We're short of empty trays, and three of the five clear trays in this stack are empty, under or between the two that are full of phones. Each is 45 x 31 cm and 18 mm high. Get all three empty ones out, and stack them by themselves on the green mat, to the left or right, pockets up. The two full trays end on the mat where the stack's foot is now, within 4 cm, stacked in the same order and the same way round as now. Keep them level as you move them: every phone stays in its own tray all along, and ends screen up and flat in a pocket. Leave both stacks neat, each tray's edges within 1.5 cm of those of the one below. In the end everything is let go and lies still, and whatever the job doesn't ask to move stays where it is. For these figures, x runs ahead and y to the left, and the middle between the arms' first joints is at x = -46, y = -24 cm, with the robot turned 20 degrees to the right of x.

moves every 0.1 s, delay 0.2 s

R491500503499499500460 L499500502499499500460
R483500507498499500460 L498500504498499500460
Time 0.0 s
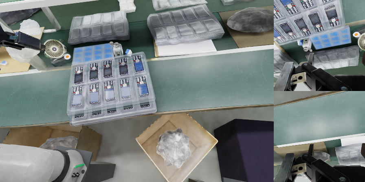C562 R625582299511587547402503517088e584541154 L405580337509587548402501518088e394541187

R469500512497498500460 L496500508496497500460
R458500517496498501460 L494500511494495500460
R452498519495497502467 L492499515492494500472
R450496521495497503476 L490498518491493501477
R450495521495497503486 L490497520490493501491
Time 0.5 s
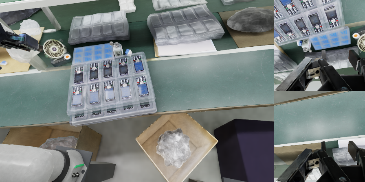C562 R616583302511588545401505514038e586538156 L404581338509588546401501516033e395538189

R451495521494498503500 L490497521490493501500
R450495520493498503500 L491497521489493501500
R450495520493498503500 L491497520489493502500
R450495521493497503500 L491497520490493502500
R450495521494497503500 L490497520490492502500
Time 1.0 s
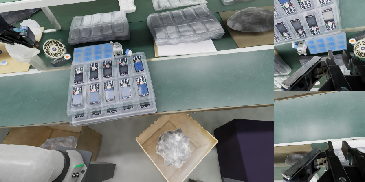C562 R599583309509591541401506510024e588532163 L401581343506592538400503509024e397530199

R450496520493498503500 L490497519490492502500
R449496520493498503500 L490497519490492502500
R449496519493498503500 L490496519490493503500
R449495520493498503500 L490496519490493503500
R449495520493498503500 L490496519490493503500
